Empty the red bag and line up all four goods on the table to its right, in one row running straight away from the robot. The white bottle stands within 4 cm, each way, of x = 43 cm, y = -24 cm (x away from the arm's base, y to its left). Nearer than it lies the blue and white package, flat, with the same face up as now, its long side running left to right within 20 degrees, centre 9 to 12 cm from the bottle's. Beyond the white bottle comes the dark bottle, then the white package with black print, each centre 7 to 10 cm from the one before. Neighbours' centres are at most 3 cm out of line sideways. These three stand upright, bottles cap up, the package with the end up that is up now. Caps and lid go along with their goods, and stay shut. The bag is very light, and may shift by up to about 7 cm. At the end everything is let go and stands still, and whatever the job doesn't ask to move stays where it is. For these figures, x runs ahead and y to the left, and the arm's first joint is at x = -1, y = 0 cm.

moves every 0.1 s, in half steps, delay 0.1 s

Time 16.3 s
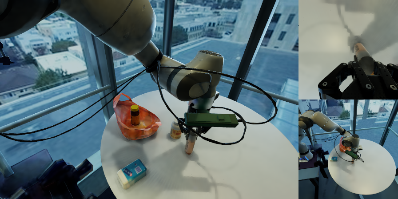C533 R544619354498600499400498503033e452495306

hold
R500496497
R498496496
R498496496
R498496496
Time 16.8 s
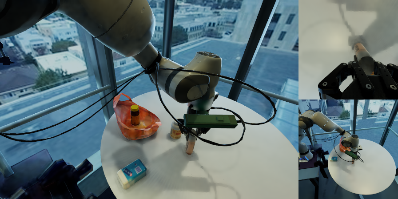C533 R544619354499600500400499503033e451495306

R498496496
R498496496500500500531
R498496496500500500531
R498496496500500500531
R500496497500500500524
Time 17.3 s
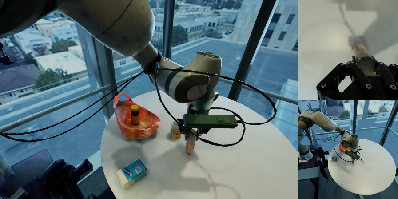C533 R544619354500600500400500503045e451495305

R498498499500500500515
R498498499500500500506
hold
hold
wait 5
R497474498
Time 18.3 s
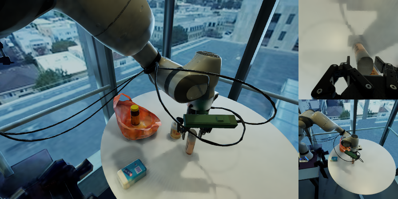C533 R544619354500600500400500503065e450494305

R491446496
R488422496
R482406497
R463412513
R447426529
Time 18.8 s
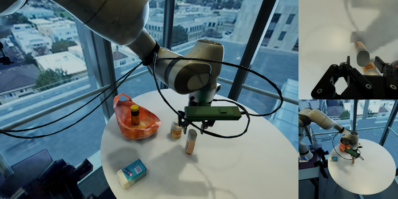C533 R544607354502600501400502503065e446490304

R429454545
R419476555497502505500
R413494556497504505500
R413502553497504505500
R415504550497504505500
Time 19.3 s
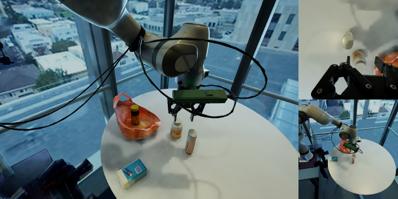C533 R531601364501600501400501501065e439485304

R418504549
R422502550497504500504
R424502551
R426502553500504497505
R426502553
